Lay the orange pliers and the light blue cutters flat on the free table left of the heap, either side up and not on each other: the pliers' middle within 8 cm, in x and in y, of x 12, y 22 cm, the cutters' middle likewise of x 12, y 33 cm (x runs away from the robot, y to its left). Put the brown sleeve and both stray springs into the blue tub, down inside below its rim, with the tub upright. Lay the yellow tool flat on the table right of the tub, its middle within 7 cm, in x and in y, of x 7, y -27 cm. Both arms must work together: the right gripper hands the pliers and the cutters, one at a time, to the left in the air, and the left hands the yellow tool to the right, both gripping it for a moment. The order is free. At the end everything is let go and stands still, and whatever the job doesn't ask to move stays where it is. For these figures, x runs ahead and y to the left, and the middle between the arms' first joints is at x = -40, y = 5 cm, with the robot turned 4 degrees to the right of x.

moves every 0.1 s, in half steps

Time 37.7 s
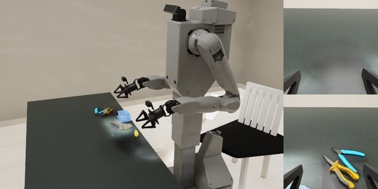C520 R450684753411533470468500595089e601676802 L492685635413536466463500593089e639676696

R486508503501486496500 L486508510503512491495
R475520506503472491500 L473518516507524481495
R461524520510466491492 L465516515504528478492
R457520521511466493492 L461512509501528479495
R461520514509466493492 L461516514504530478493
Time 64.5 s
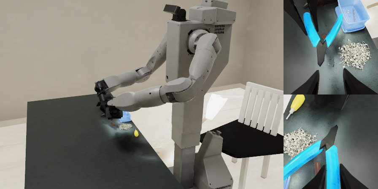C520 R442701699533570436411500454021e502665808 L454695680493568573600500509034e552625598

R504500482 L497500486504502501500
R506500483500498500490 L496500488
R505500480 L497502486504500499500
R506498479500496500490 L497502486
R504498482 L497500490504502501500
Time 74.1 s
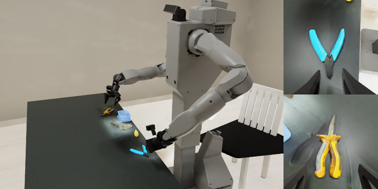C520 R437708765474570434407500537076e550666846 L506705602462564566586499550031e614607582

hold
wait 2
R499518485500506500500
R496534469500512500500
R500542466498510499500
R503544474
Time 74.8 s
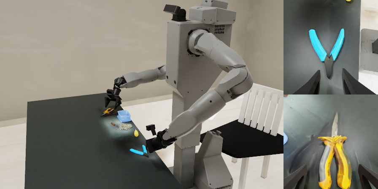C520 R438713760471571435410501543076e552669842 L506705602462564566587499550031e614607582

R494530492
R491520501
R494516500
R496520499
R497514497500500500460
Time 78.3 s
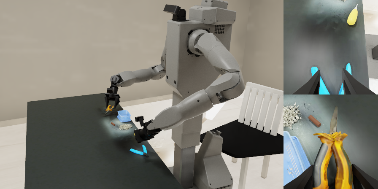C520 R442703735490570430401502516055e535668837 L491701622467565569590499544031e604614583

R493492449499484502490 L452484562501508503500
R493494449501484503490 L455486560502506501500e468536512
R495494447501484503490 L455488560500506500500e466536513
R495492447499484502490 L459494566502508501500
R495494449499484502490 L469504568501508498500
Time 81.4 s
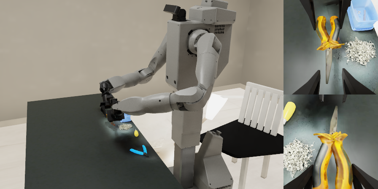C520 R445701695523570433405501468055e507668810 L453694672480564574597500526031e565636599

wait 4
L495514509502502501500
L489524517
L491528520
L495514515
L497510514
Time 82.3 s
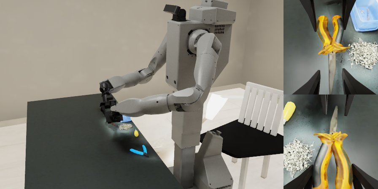C520 R445701694523570433405500468055e507668810 L450698675481564575597500525031e562638602

L498514512
L499516510
L500516513
L498512516
L499512515
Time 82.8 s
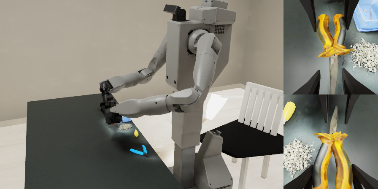C520 R445701694523570433405501468055e507668810 L449700677480564574597500525031e561640604

L500510511
L502508505501500498468
L501504503500500500468
L502502501500500500483
L500502500500500500489
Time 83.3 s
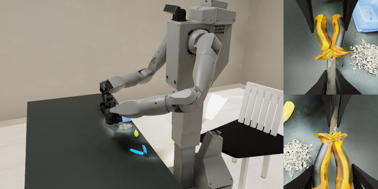C520 R445701694522570433405500469055e507668810 L450702678481564575597500525012e560640604

L500502500500500500489
L500502500500500500489
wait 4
R503500499500500500524
R503500499500500500524
R502500501500500500521
L501496504
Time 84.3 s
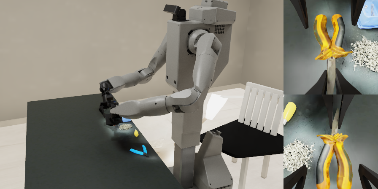C520 R445701694524570433405501468077e507668810 L450704677481565574597500525012e560641605

R497504501 L501494504
L501496503
L499496502
R493480521 L509498476
R486460540 L519500452500496500490
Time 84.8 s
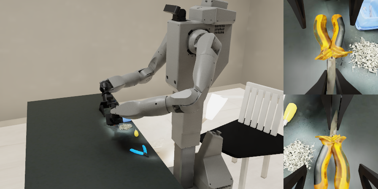C520 R446700694523570433405500468077e507668810 L450703678482564575597500524012e560641604

R488476538506496502495 L526502433498494499490
R492508527511492506495 L528504423498492499490
R503524510513488505491 L530508428
R508522503511488504494 L530506434500496500490
R499516508511490506492 L527504435500496500490
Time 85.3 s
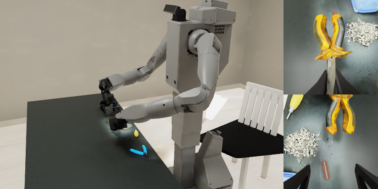C520 R446700700526576441408501460065e504664813 L457704660478564573596500529012e571637598

R497514509511492506495 L527502435500494500490
R496514511511492506493 L528504434e541494485
R499516510511492506495 L529504432498494499490e541496487
R499516510509490505493 L530510434498494499490
R499516510509492503500 L534518434499496497490
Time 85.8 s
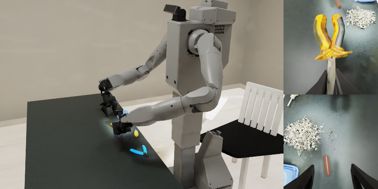C520 R446704702527582449412500453053e501663813 L463703645474564572594501533012e579635594

R497514509509492503494 L531526437
R497512509509492505500 L526534439501496498490
R497512508507494505494 L520544456
R497510509507494505500 L515554471
R499512510507494505495 L508548490
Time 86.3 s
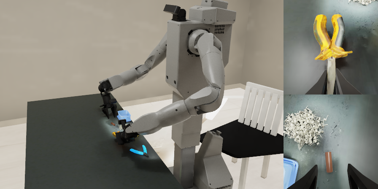C520 R447707703527585456414500449044e499662813 L467711633473564572593500536012e582635593

R497512508507494505500 L503534503
R497510508505494504500 L502526507
R497510508505494504500 L500524500
R497508508505496504495 L499514496498498499519
R497508508506496502495 L501506498498500499519
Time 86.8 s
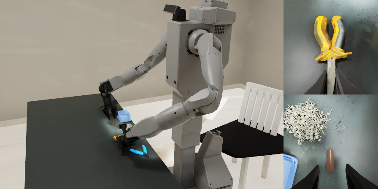C520 R447710704526588461417500444038e498661812 L468718634474564572594499535020e581637595

R500508506506496502500 L503504499500500500515
R498506506505496504500 L503504497e505508504
R499504504 L506482489
R497504503 L511468487
R496504505502498501500 L514464486
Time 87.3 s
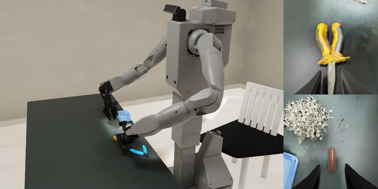C520 R448711705526590464418500442036e497660812 L468714634473563573594500535028e582637595

R497502503 L508478484
R497502503 L503478486
R497502503e492490506 L501478490
R499502504e491490507 L503478491
R494498504 L501480490
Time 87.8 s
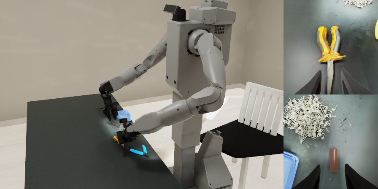C520 R448712705526590465419501441036e496659813 L469709632473563573594499535028e584634593

R495498502501500503500 L505484487
L502484488
L503484492
L501484492
L501490492
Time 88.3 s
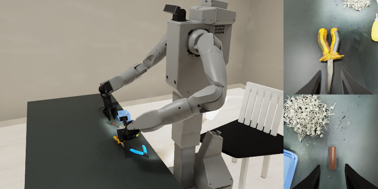C520 R447712706525590465419500441036e496659813 L469705631473564572594500535028e586632591

L500496494
L501500496
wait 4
R505520491 L517500519496506499505
R510538484500498500500 L532500541494512498505
R511540487 L538498554496516501506
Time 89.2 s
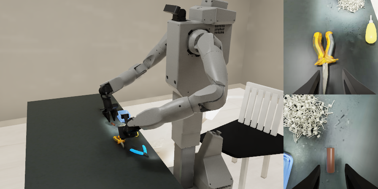C520 R447716704525591466419500441036e496660812 L472703635477565572595500530033e587631591

R509530493 L538504554496516499500
R503526499 L536506549496514499505
R501528503 L534506546496512499500
R503520503501500498464 L532504541496512499505
R506510500501500498464 L531506539496512499500
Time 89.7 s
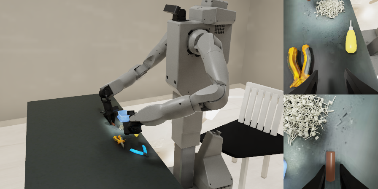C520 R447719704525590465419500441017e497661810 L481704647486568572598500518039e589630590

R503508497500500500479 L528508535496510499505
R504508499500500500489 L526508535498510499500
R504508499501500498489 L525510532498510499500
R504508499501500498489 L523510530498508499500
R504484501 L518508526498506499500e506512506
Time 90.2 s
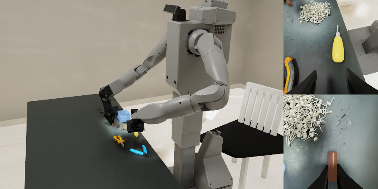C520 R447719703525590465419500441013e497661810 L486705654492569572599500511042e590631590

R504464501 L513508522498506499500e506514506
R502454501 L515510518
R496468501 L510506514
R493472502 L505504510500502500505
R494468500 L504506506500502500505
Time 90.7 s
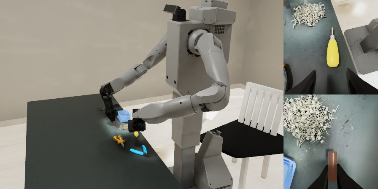C520 R449715704526590466420501440013e496660811 L488706657494570571600500508045e591632591

R496466501 L504506506
R494468500 L506504508
R494472500 L506504508500502500500
R494474500 L504504508
R494474498 L504504506
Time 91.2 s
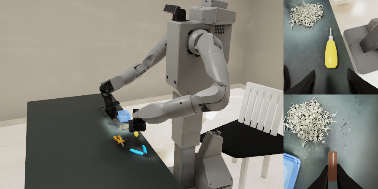C520 R449710704526590466420501440013e495659812 L489706658495570571600500508046e591632591

R494474500 L504504508
R494480500 L504504506
R494486500 L503504503
R496490501 L501504503
R496490501 L501504503
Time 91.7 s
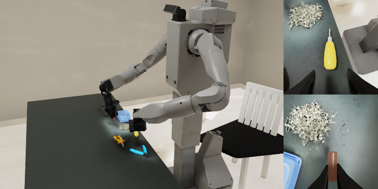C520 R449708704526590466420501440013e495658812 L489706658495570571600500507046e591632591

R496492501 L501504503
R497494501
hold
hold
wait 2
R519496519502508501490
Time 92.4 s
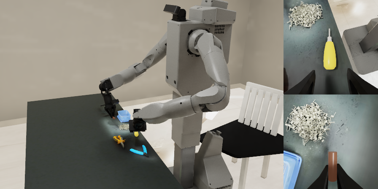C520 R449706704525590466419500441013e495658814 L490707659495570571600500507046e591633591

R535492538503514503490
R547494553503516503490 L496514518
R555506560504516499490 L493528536498498499500
R554504558504518499490 L495538538
R553496553504518501490 L500538530
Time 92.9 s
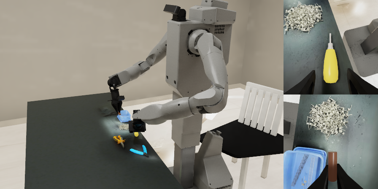C520 R459703715518592464411500455013e503658828 L489712665495570571600500508046e589636593

R551500552504516501490 L498530512
R553506555504516499490 L497524501
R540534542503512499490 L497518497
R530558528503508499490 L498516495
R517566512 L498514499
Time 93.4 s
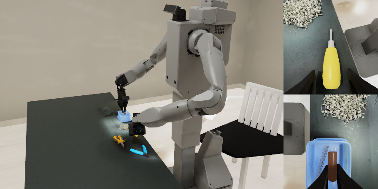C520 R466707724513593464406499465012e512657839 L488716665495571571600500508046e588638595

R512560502 L500516500
R505544498 L500510500500498500460
R503532497 L501504498500498500460
R501518498500498500514e513512492 L501500498500500500468
R502510501500498500510e511510493 L499500496500500500475
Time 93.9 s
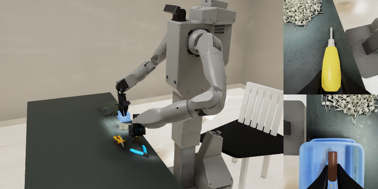C520 R467716725513593465406500465017e515660837 L488718666494571571600500509025e587639596

R505506498500500500507 L499500496500500500475
R504506499 L501500498500500500475
R503504499
R503504499
R503502499
hold
R502472501 L500472500
R500444500 L500442500
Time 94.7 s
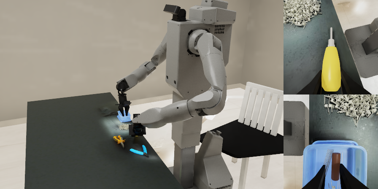C520 R468716724514593465406501465021e516661837 L489718666494571571600500508025e588639596

R498424499 L501424498
R489420502 L491418495
R489448502 L491448495e509488493
R493480502 L499480497e506500500
L503502503
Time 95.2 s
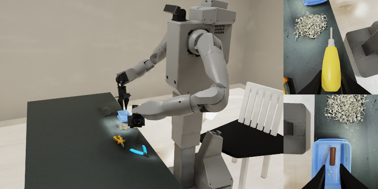C520 R468702725513593465406499465021e512657839 L487703665493570571600501509025e590634592

L510508508
L503502503
hold
hold
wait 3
R485488482489496496500 L479492516500492500490
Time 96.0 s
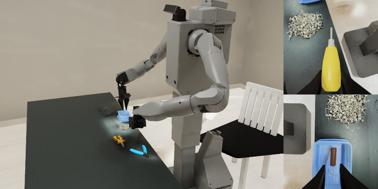C520 R468702724514592464407500464021e512657838 L489705665494571570600499509025e590635593

R471478462479492493500 L459484530500484500490
R458472451476492491507 L447482542501480503490
R461470448476492491507 L445482548504480501490
R461470448476492491508 L445488546502480501490
R463476450476492491500 L446490544502480501490
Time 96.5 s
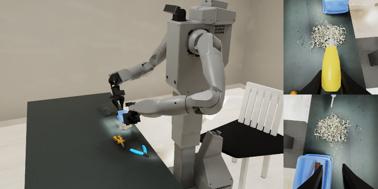C520 R461697715524583449409501458029e510660831 L477702673483571568597499526025e585640596

R462482452476492489506 L446494544502480501490
R464486453476492489500 L446496544502480501490
R465490456480494491505 L451496542500482500490
R471494462484494492500 L459498536500486500490
R479496469487494495500 L466498528502488501490e485530529
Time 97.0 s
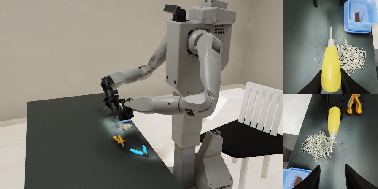C520 R453695704536569437412501452036e506664820 L463700684471571564591500542025e577646603

R485494482492498497500 L480500514502492501490e494522521
R488496487494498498500 L486504514500494500490
R488498487492498497500 L489508513498494499490
R486498486492498497500 L484504509500494500490
R490496486494498498500 L486502514502494501490
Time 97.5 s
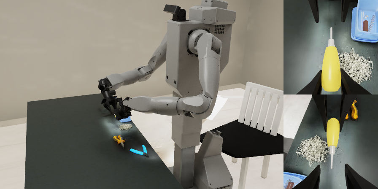C520 R451696702539564434413501450036e505665815 L459700686467571562588500547025e575650607

R490496488494498498500 L488502510
R490496488494498500500 L490502509500494500490
R489498490496498501500 L488500509
R491498490496498499500 L488500509500496500490
R494494492 L494500506
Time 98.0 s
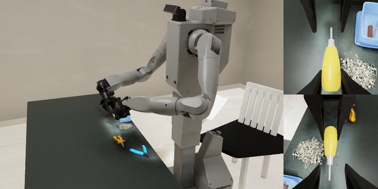C520 R449696700540562433414501449036e504665813 L457700689465571561587500550025e574652609

R498496495
R499496497
R499496497
R499496497
R499496497
R498496499
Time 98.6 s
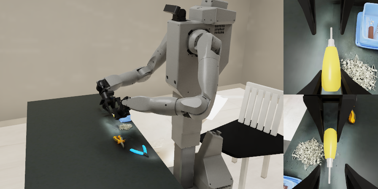C520 R449696699541561432414501449036e504665812 L456700689464571561586500551025e574652609

hold
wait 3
R510510491
R517516483
R520520480
R515514486
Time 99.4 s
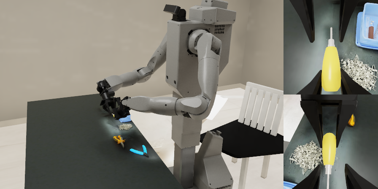C520 R450696696541561432414500449036e504666810 L456700689464571561586500551025e574652609

R512514490
R510516491
R510518491
R512518490
R512516490
